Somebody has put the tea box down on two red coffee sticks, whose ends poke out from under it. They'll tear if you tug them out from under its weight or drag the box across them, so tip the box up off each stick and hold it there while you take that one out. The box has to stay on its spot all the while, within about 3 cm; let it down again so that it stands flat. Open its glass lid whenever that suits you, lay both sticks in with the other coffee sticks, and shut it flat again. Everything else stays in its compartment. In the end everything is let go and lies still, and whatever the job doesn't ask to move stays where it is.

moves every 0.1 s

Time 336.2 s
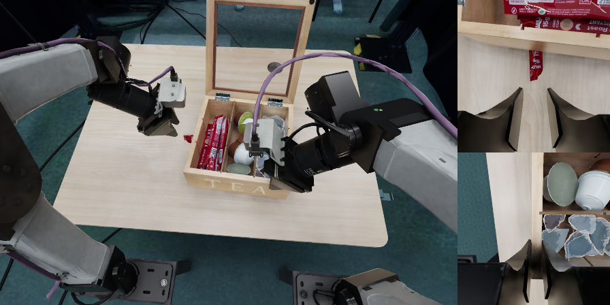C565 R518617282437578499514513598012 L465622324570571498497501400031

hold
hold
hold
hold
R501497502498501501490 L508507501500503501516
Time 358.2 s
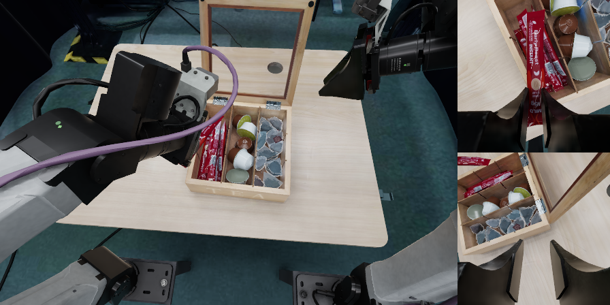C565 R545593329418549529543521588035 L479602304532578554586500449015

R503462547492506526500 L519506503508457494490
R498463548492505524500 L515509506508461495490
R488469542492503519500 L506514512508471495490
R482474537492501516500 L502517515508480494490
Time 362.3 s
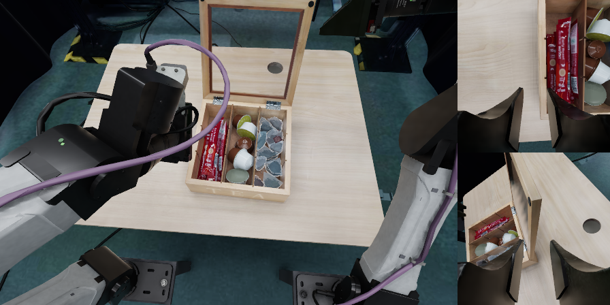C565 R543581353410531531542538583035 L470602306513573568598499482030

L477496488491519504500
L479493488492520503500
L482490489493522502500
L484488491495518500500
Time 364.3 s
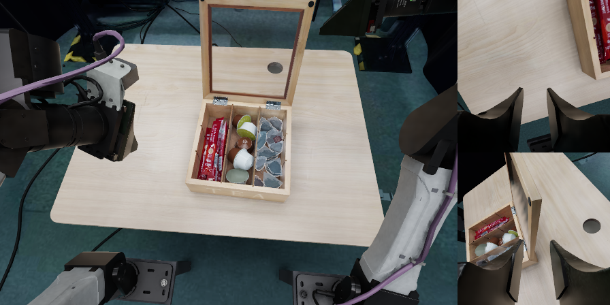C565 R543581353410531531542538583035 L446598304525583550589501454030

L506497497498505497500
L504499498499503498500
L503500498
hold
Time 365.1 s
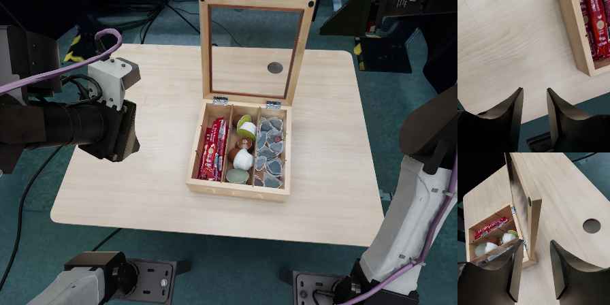C565 R543580353410531531542538583038 L447597303528583548587498451030

R488501505500500499517
R482504508500500499510
R476507509
R474510511
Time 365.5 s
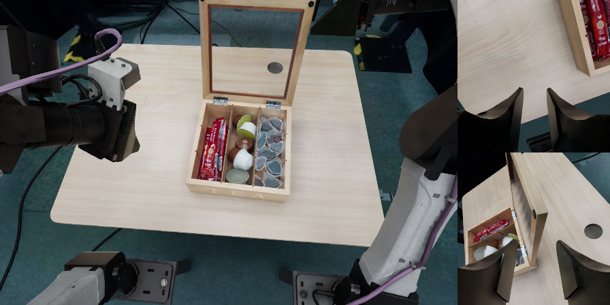C565 R538580354410531530541537583051 L447597303528583548587498451030

R475512512500501499500
R481509510502502499500
R485505508504502499500
R491498499510502499500
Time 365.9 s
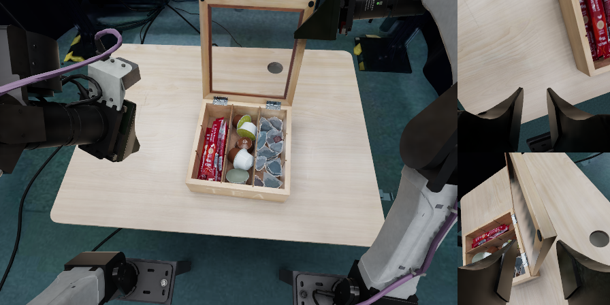C565 R532583354410531530541536584051 L447597303528583548587498451030

R495494492514502498500
R495490481520498496500
R495486477526494493500
R494489470529490490500
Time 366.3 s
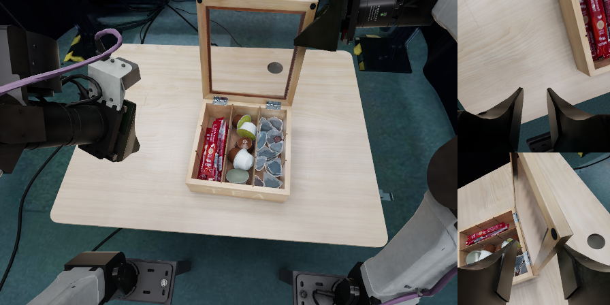C565 R531580347411530534541520589051 L447597303528583548587498451030

R493494463531488489500
R491501457532487487500
R490508451531487485500
R490514451531488483500
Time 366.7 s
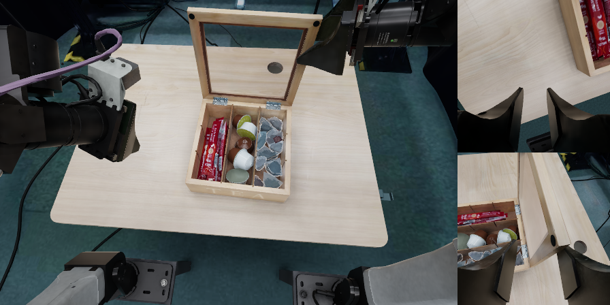C565 R529577333411531534531486594051 L447597304528583548587498451030

R491520452531489482500
R493527456530491481500
R495531461531493480500
R497535467533497480500
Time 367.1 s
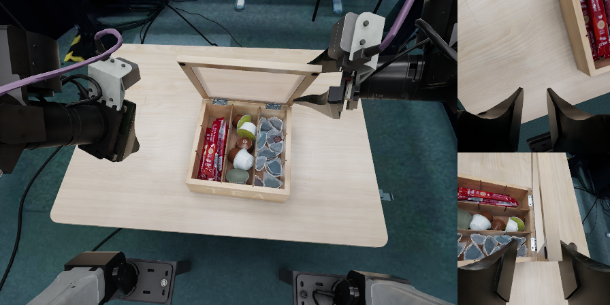C565 R526583315414536536517455588051 L447597304528583548587499452030

R499536472535500480500
R500537478537503483500
R501534485539506485500
R502534491541506489500
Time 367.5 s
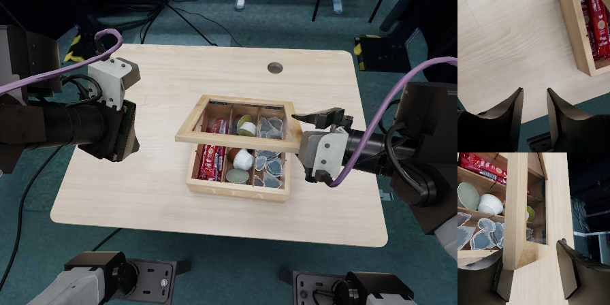C565 R525598300420537547508429570052 L447597304528583548587499452030

R502531495543505491500
R503525500542504493500
R503518503542504494500
R503502510533503491500
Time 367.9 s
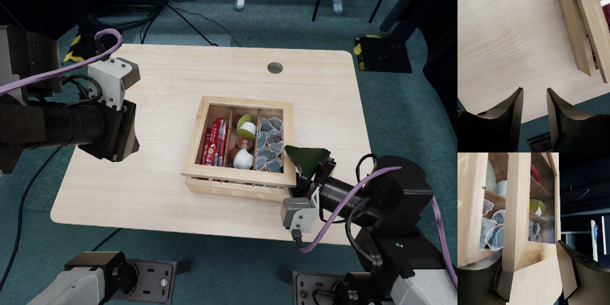C565 R524613295422527556504412547052 L447597304528583548587499452030

R503490513523503488500
R502485515514503485500
R503493513506504483500
R507500508504504486500
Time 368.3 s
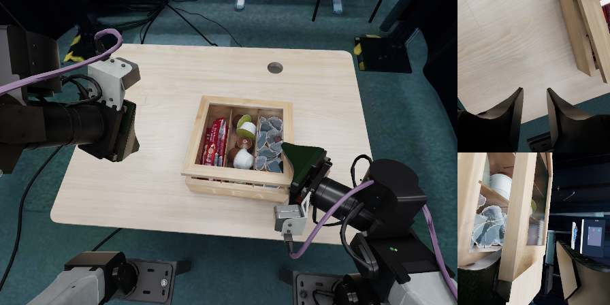C565 R523611297424528559492407535052 L447597304528583548587499452030

R511510503502504490500
R514514498501504494500
R515514495500503496500
R518514491498503498500
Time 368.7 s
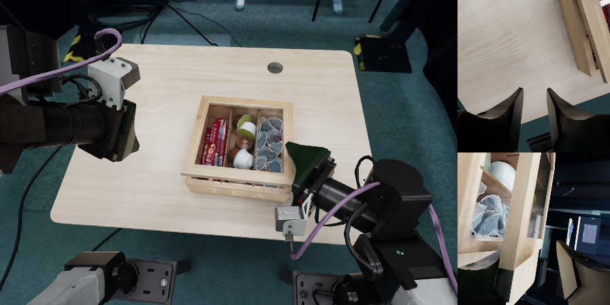C565 R527611297428531562488406532052 L447597304528583548587499452030

R518515487496502499500
R520510482491501504500
R521505477487501508500
R522490475481502513500
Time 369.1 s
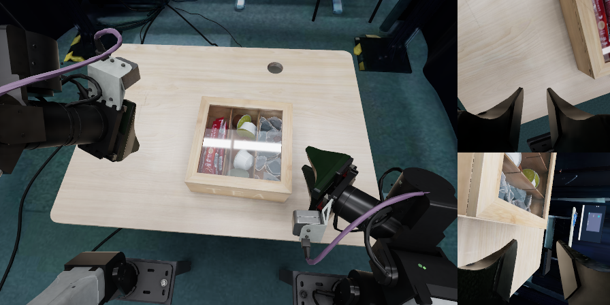C565 R535611294432531567491407535052 L447597304528583548587499452030

R519472474479501516500
R506480477482498514500
R494500479484495512500
R485518481486494510500
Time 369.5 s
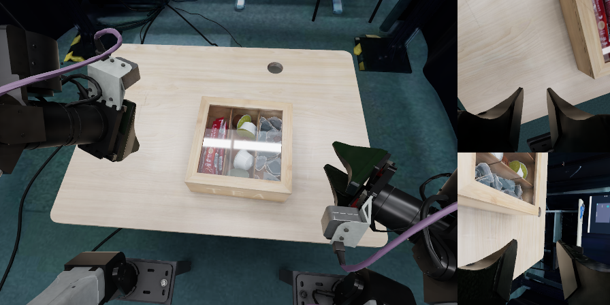C565 R542600290433532567501410544052 L447597304528583548588499452030

R489515488490496508500
R493510493493497506500
R494509495495497505500
R496508496495498504500
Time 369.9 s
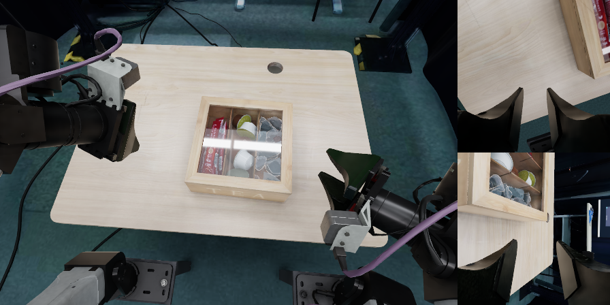C565 R540602288430533563503413549052 L447597304528583548588499452030

R497506498497499502500
R499504499
R500503499
R500503499
R500503499
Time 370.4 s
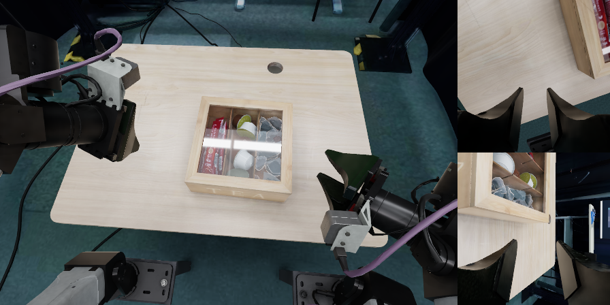C565 R540603287429533562504414550052 L447597304528583548588499452030

R500503500
hold
hold
hold
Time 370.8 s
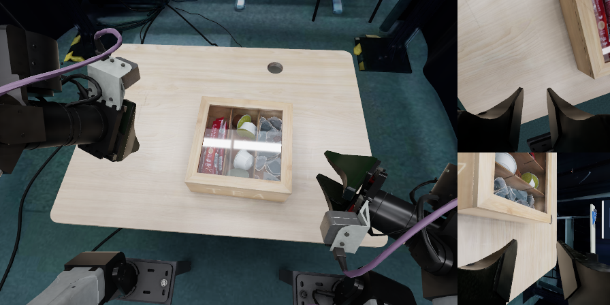C565 R540603287429533562504414551052 L447597304528583548588499452030

hold
hold
hold
hold
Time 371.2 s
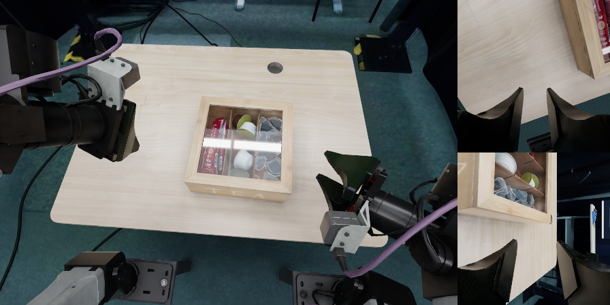C565 R540603287429533562504414551052 L447597304528583548588499452030

hold
hold
hold
hold
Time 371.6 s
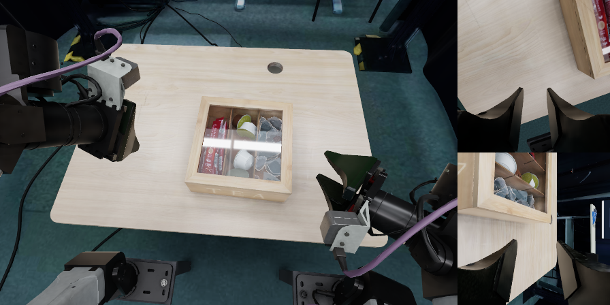C565 R540604287429533562504414551052 L447597304528583548588499452030

hold
hold
hold
hold
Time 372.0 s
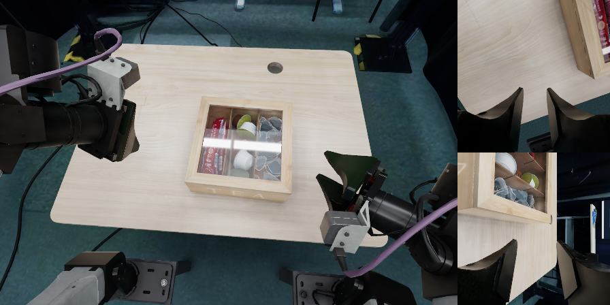C565 R540604287429533562504414551052 L447597304528583548588499452030

done
